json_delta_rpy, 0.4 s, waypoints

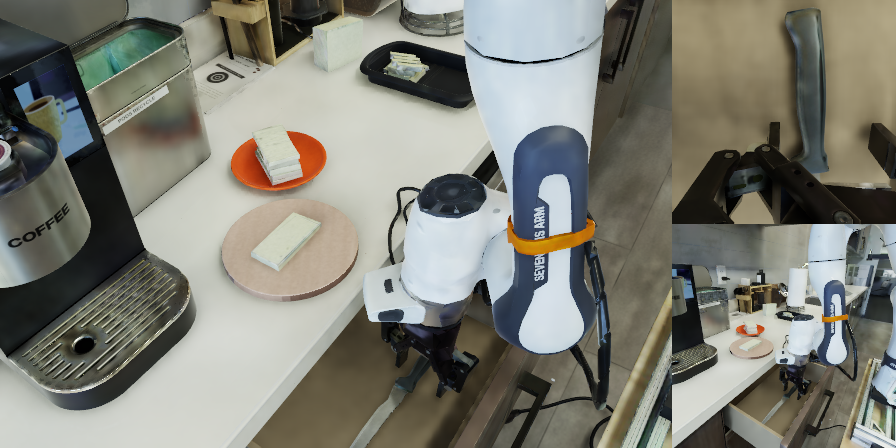R 334 154 37, 5 1 -100, -100 7 -5, 68. Camera 108 590 790, 47 -56 -68, -79 -61 -5

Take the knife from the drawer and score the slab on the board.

{"arm": {"position": {"x": -2.1, "y": -0.9, "z": -1.1}, "rotation": {"roll": -0.4, "pitch": -0.1, "yaw": -2.2}}}
